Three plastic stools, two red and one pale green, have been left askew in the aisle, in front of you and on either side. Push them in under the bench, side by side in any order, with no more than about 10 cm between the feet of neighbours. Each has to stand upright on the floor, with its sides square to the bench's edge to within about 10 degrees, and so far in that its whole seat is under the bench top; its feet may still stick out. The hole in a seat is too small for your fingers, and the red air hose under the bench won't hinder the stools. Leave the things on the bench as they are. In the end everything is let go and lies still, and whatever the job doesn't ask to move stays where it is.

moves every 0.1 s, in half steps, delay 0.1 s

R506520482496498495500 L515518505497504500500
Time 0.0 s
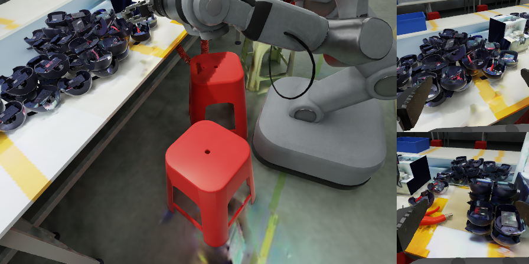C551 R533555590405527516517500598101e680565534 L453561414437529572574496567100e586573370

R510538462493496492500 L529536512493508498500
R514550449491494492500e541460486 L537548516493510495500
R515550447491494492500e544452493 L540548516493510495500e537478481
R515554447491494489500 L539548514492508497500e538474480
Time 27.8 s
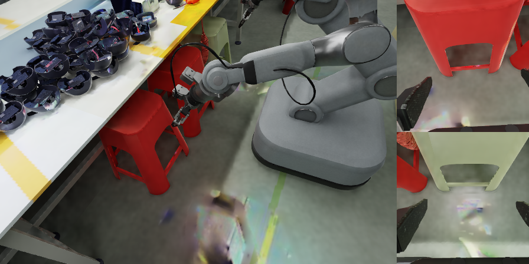C551 R554664587460590519543500590102e666551575 L468660399449583524542499591101e596579382

hold
hold
hold
hold
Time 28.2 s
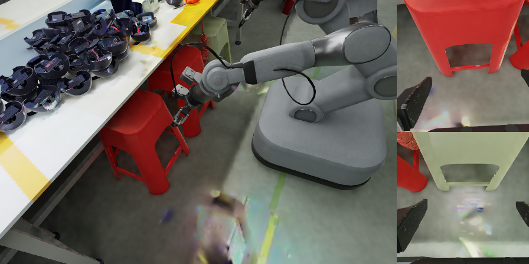C551 R554664587460590519543500590102e666551575 L468660399449583524542499591101e596579382

hold
hold
hold
hold
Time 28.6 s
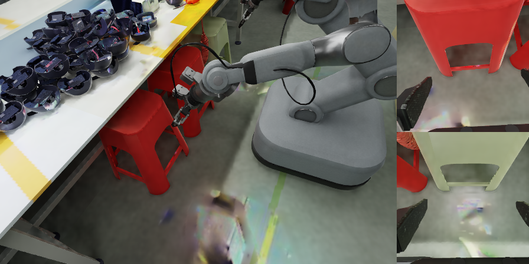C551 R554664587460590519543500590102e666551575 L468660399449583524542499591101e596579382

done
